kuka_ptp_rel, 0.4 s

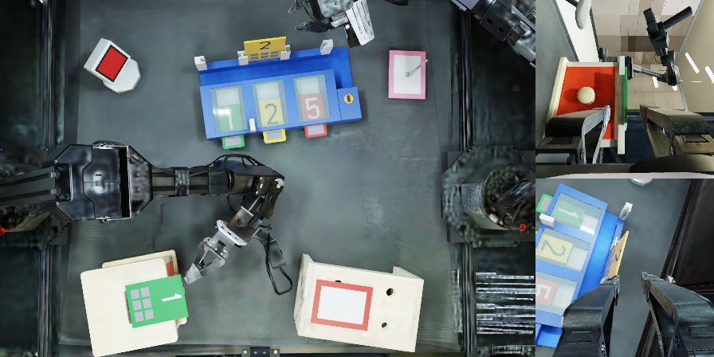R joints -51 9 6 46 55 -102, 290 -63 202, -8 70 -71, 87 40 30, 21. L joints 4 48 -8 -61 118 47, -139 120 108, -80 60 0, 0 -1 100, 30. Camera -1 1 853, 5 -2 -100, 0 -100 2

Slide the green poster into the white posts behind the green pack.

R: GRIP(21.9)
L: PTP_REL {A1 -0.02, A2 -0.06, A3 -0.02, A4 -0.05, A5 0.02, A6 -0.11}
L: GRIP(29.6)
